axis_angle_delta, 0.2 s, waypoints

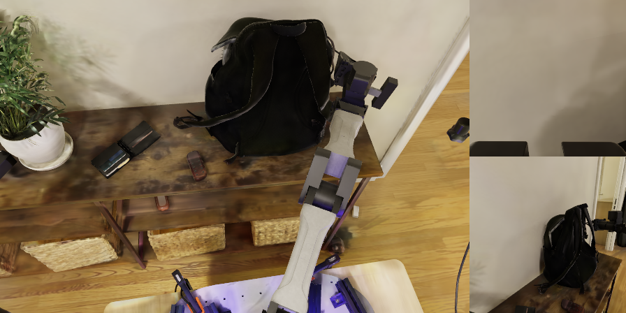R 688 -343 271, 91 -40 -13, -5 21 -98, 2. Camera -70 93 999, 54 -9 -84, -16 -99 1

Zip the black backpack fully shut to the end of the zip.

position: 0.0 -0.1 -1.4; rotation: 0.98 0.04 -0.21 5.3; gripper: 0.0
